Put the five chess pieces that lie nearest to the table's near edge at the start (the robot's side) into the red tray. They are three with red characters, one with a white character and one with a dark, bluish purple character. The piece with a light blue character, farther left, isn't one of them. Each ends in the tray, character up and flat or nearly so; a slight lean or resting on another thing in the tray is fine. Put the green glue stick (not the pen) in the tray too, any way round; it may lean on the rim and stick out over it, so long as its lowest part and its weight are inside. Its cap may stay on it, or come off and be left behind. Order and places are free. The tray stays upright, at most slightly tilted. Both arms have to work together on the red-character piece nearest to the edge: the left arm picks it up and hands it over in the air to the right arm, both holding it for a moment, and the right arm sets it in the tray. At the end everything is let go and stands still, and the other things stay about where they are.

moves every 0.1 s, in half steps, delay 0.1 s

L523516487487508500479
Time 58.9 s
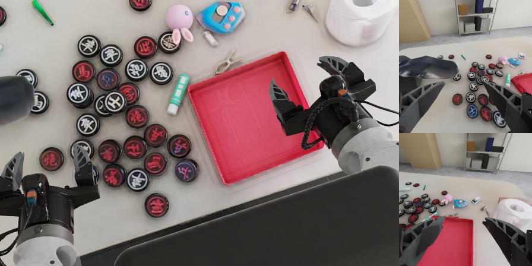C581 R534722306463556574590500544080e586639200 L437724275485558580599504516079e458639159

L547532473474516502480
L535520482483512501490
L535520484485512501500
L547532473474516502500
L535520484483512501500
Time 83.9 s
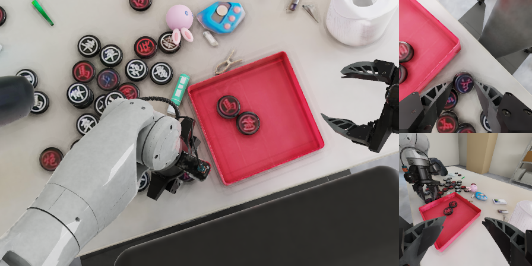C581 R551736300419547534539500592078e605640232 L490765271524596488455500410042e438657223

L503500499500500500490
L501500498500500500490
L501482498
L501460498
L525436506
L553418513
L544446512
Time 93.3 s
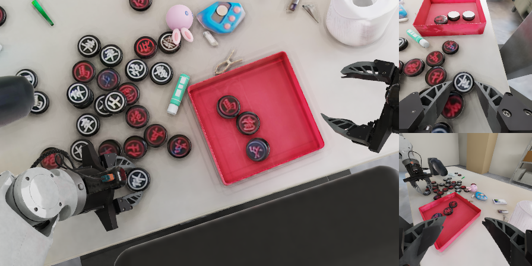C581 R551736300419547534539500592078e605640232 L467765266555582517530500405042e428653200

L524434510
L548418520
L541444517
L513480504
L497500495
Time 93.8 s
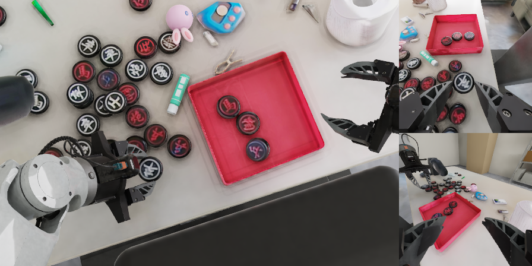C581 R551736300419547534539500592078e605640232 L474751269555582518530501405042e426651195

hold
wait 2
L529498509500502500490
L555496518500504500490
L572490525
L567492528501504498490
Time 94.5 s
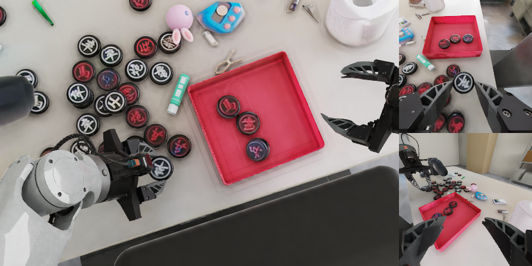C581 R551736300419547534539500592078e605640232 L480751271555582517529500404042e429653196

L569494528500506500490
L570496529
L548496520503504499490
L547500517
L553504524501504503490
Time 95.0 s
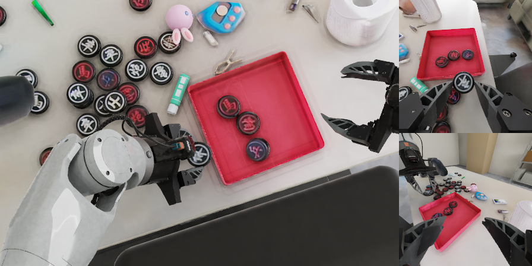C581 R551736300419547534539500592078e605640232 L496750276556582515526500403042e436657202

L573498528
L546498521500504500490
L544504519
L555508524502504501490
L573506528
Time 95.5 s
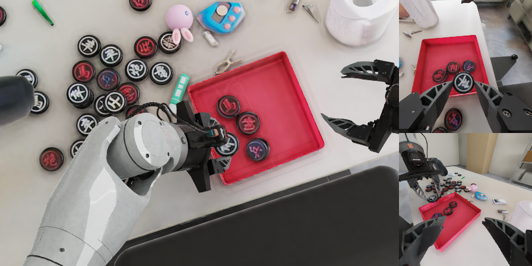C581 R551736300419547534539500592078e605640232 L509751281556582513523499403042e444660209

L544504520
L541512517500504500490
L551522523
L569520528502506501490
L543514518
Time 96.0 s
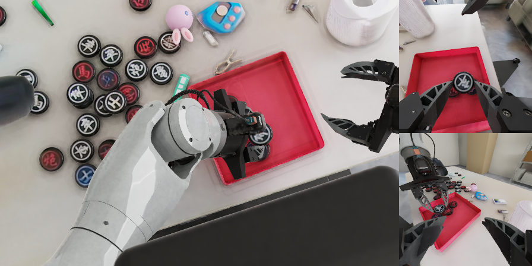C581 R551736300419547534539500592078e605640232 L524754286557582511521499402042e454661218

L529530514
L531552516502504501490
L526540511
L504524506
L497518503
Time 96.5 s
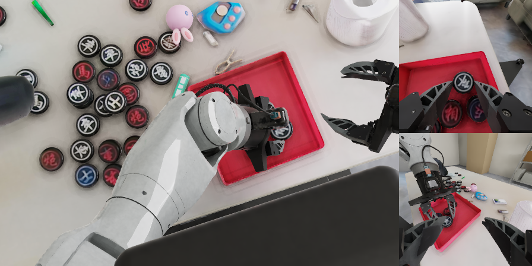C581 R551736300419547534539500592078e605640232 L532762289557581510518500402042e464660228

L499512504
L501504504
L501500504500500500514
L503498505500500500512
L502498507502500501507
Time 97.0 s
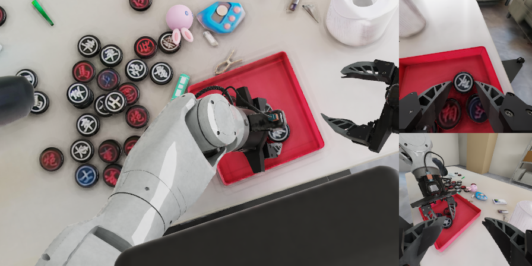C581 R551736300419547534539500592078e605640232 L532765288557582510518500402049e465659229

L501500504
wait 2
L499478502
L499460502
L478436491500502500512
L453420483500502500512
